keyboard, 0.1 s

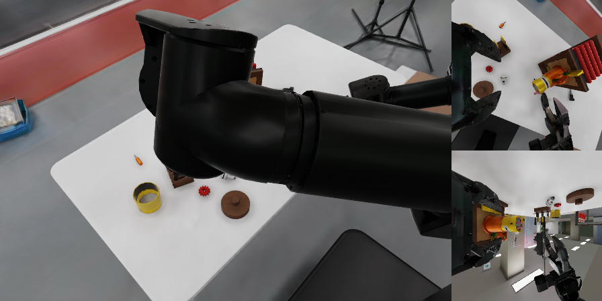R 104 674 709, -100 1 3, -1 -100 1, 74. L -10 641 551, 6 95 32, 97 2 -24, 82. Camera 789, 0 77 63, 100 0 0

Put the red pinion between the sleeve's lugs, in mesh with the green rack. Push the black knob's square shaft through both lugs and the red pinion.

R> d5 w5 k3 e1 L> a4 f4 i4 e1 x12
